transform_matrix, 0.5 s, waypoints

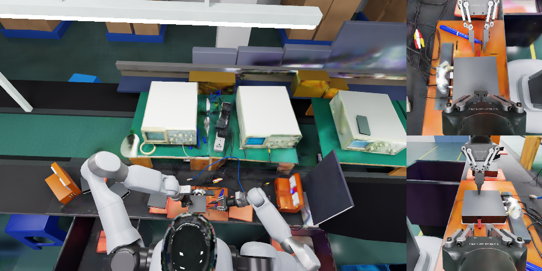R 331 -77 22, -2 84 -54, 100 2 1, 23. L 331 27 39, 1 -38 -92, -100 0 -1, 0. Camera -82 -21 1344, 57 0 -82, 3 -100 2
right matrix: -0.017 1.000 -0.015 0.331 0.542 0.022 0.840 -0.077 0.840 0.006 -0.543 0.022; gripper: 0.023
left matrix: -0.006 -1.000 0.005 0.331 -0.925 0.004 -0.380 0.027 0.380 -0.007 -0.925 0.039; gripper: 0.000

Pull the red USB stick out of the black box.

right matrix: -0.017 1.000 -0.019 0.330 0.542 0.025 0.840 -0.075 0.840 0.003 -0.542 0.022; gripper: 0.019
left matrix: -0.007 -1.000 0.002 0.331 -0.925 0.006 -0.380 0.027 0.380 -0.005 -0.925 0.039
